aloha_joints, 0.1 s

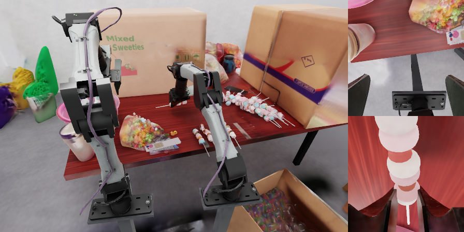R joints 11 144 134 -62 1 91, 544 -46 66, 32 4 -95, -93 -18 -32, 21. L joints 11 85 110 -88 5 11, 272 232 309, 47 0 -89, -2 -100 -1, 87. Camera -377 59 637, 81 -10 -58, -12 -99 0
[0.188, 1.486, 1.928, -1.533, 0.090, 0.185, 1.00, 0.201, 2.508, 2.346, -1.088, 0.022, 1.581, 0.24]

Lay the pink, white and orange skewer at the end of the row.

[0.188, 1.486, 1.928, -1.533, 0.090, 0.185, 1.00, 0.205, 2.232, 2.001, -0.951, 0.021, 1.183, 0.21]
